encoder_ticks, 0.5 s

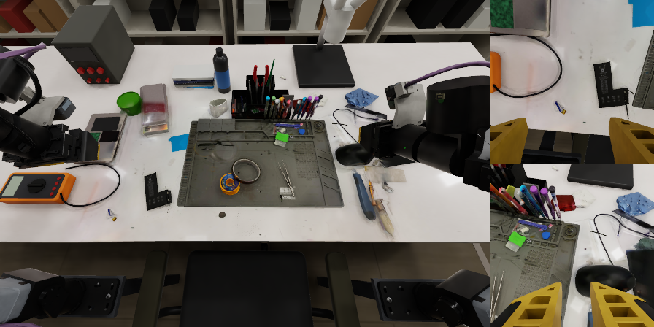R joints 26 70 51 -24 12 10, 333 -274 179, 74 13 -66, 19 -98 2, 19. L joints -12 79 76 -75 -3 -19, 262 356 185, 22 2 -98, 13 -99 1, 62. Camera 61 -3 542, 46 2 -89, 1 -100 -1
2347,2842,2632,1776,2185,2157,19,1917,2943,2913,1192,2011,1834,62

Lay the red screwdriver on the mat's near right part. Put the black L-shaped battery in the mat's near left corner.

2439,2967,2549,2125,2274,2159,19,1843,2999,2861,1238,2012,1701,62
